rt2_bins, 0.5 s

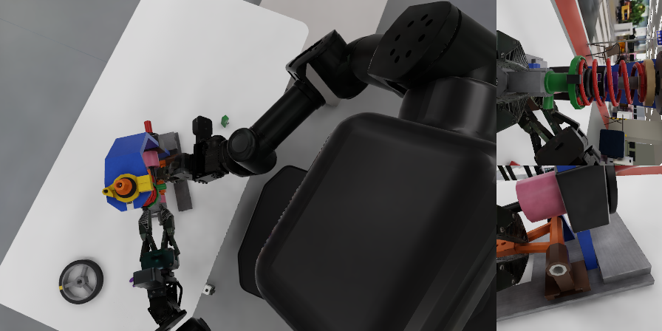R 441 -2 57, 61 37 -70, -70 -18 -69, 13. L 403 79 134, 55 -79 -25, -82 -57 -1, 26. Camera 161 16 958, 7 -16 -98, -93 -38 0

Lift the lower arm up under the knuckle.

0 127 128 127 128 128 127 180 128 127 127 128 128 128 255
